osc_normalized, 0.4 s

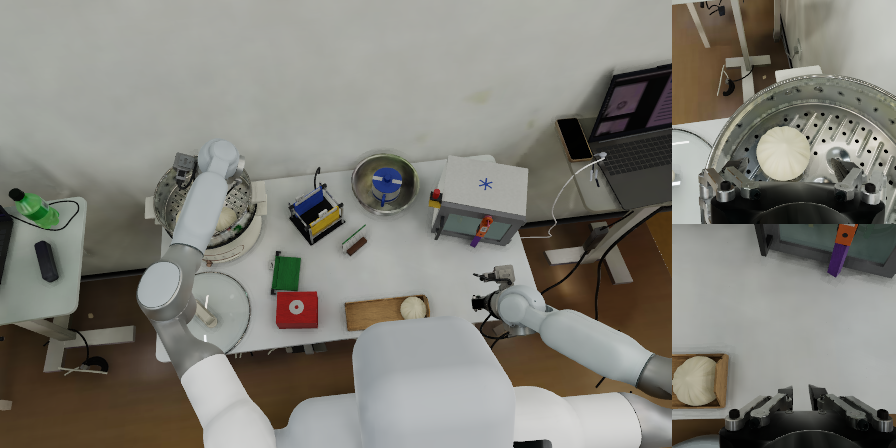R 337 -353 142, 34 -1 -94, -3 -100 0, 17. L 685 430 246, 9 49 -87, 98 -17 1, 88. Camera 14 57 1409, 43 -3 -90, -11 -99 -2

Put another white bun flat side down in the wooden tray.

[0.000, 0.000, 0.000, 0.000, 0.000, 0.000, 0.63, 0.012, 0.110, -0.309, -0.001, 0.000, -0.005, -0.98]
